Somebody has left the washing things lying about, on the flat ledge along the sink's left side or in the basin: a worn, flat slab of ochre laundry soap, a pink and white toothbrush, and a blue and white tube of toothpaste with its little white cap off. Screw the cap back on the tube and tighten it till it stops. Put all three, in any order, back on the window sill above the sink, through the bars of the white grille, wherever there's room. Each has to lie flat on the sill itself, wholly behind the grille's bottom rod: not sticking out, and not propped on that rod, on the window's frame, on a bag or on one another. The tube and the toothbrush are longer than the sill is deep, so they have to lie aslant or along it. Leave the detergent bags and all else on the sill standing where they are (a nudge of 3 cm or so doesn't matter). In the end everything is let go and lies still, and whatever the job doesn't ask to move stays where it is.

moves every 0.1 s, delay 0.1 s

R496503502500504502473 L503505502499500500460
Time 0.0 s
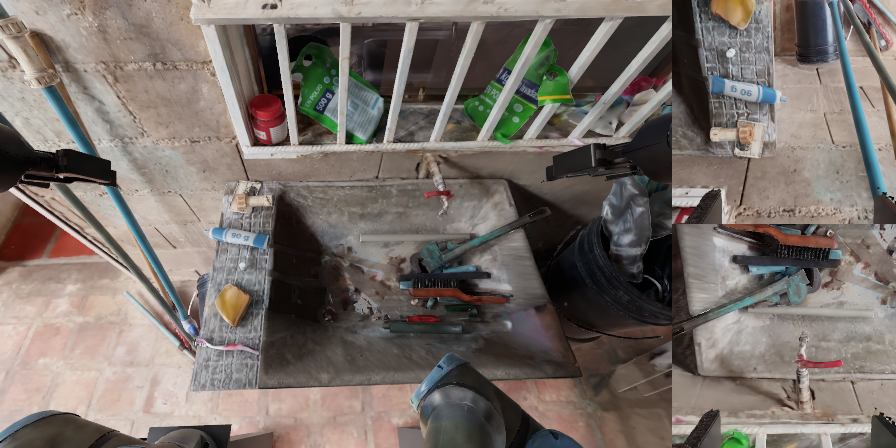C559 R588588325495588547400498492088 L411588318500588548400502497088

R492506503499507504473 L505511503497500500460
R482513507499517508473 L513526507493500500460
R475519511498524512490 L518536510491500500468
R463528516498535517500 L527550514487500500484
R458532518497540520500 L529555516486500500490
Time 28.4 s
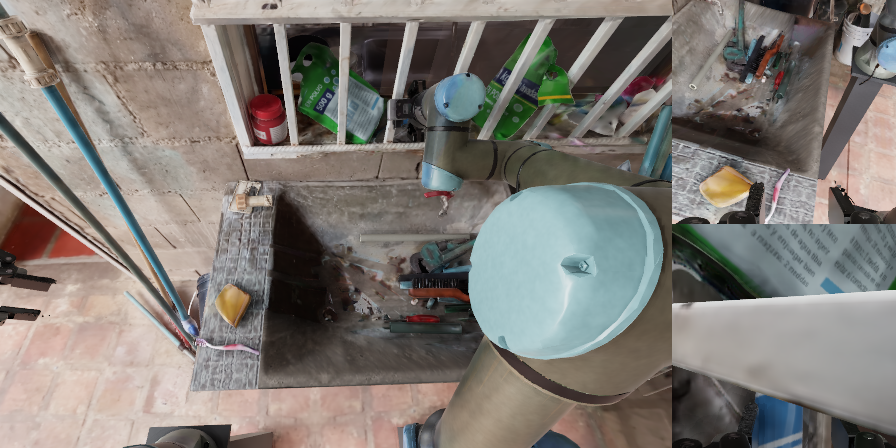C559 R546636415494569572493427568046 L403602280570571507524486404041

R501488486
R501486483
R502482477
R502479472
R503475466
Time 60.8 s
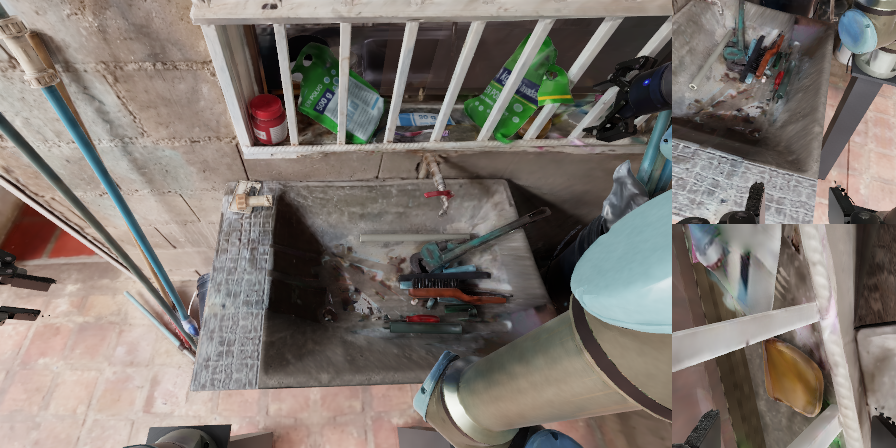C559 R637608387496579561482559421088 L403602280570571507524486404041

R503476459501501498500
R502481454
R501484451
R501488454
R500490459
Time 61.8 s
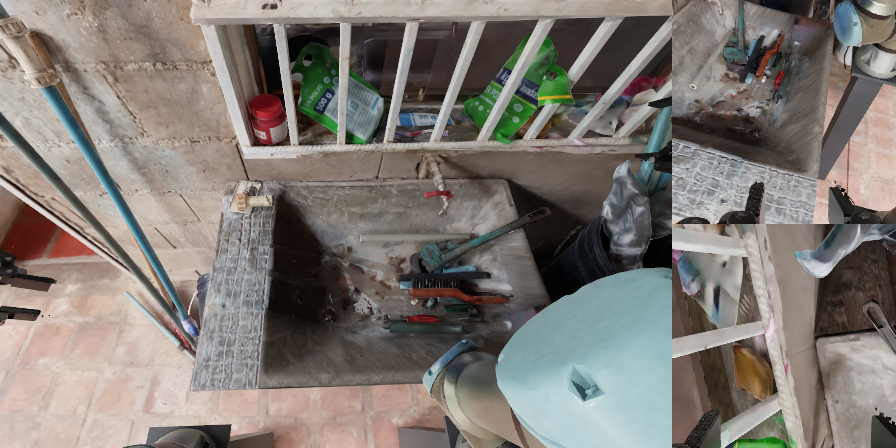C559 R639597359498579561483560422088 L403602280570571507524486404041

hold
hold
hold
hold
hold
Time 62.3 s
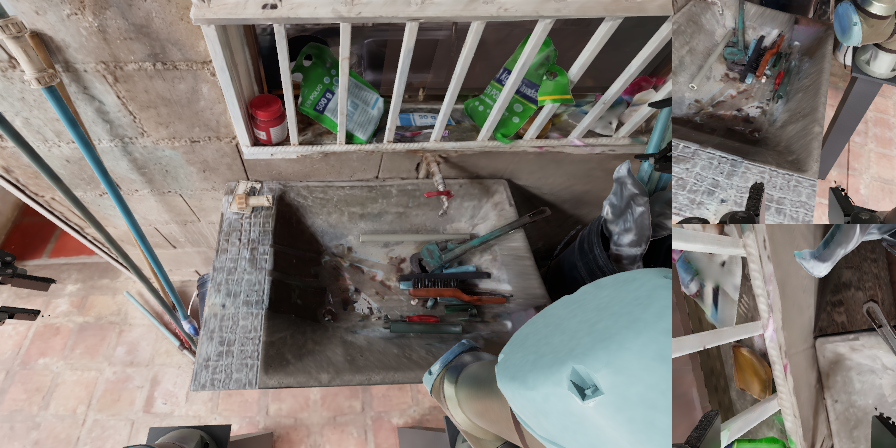C559 R639597359498579561483560422088 L403602280570571507524486404041

hold
hold
hold
hold
hold
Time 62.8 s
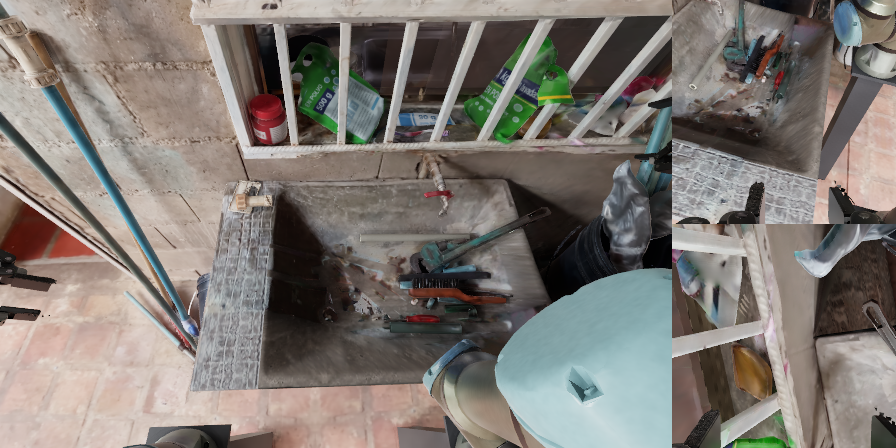C559 R639597359498579561483560422088 L403602280570571507524486404041

hold
hold
hold
hold
hold
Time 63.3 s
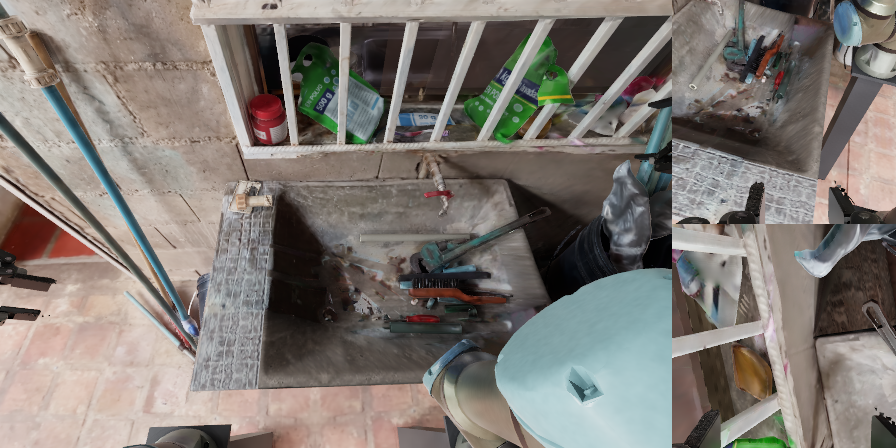C559 R639597359498579561483560422088 L403602280570571507524486404041

done
